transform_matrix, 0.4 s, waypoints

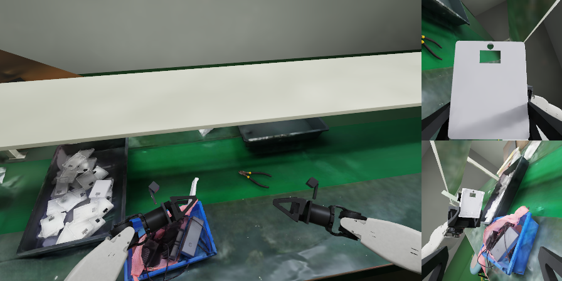R 488 -149 234, 37 93 -6, 48 -25 -84, 89. L 492 121 240, 51 -86 -1, -36 -23 90, 67. Base. Camera 156 60 837, 71 0 -70, -1 -100 0
right matrix: 0.792 0.484 0.373 0.488 -0.284 -0.249 0.926 -0.149 0.541 -0.839 -0.060 0.234; gripper: 0.089
left matrix: 0.780 -0.361 0.512 0.492 0.458 -0.229 -0.859 0.121 0.427 0.904 -0.014 0.240; gripper: 0.067
base: 0.000 0.000 0.000

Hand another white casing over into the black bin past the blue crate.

right matrix: 0.747 0.572 0.341 0.479 0.029 -0.540 0.841 -0.275 0.665 -0.618 -0.420 0.199; gripper: 0.090
left matrix: 0.715 -0.158 0.681 0.517 0.492 -0.579 -0.650 0.236 0.497 0.800 -0.336 0.224; gripper: 0.026
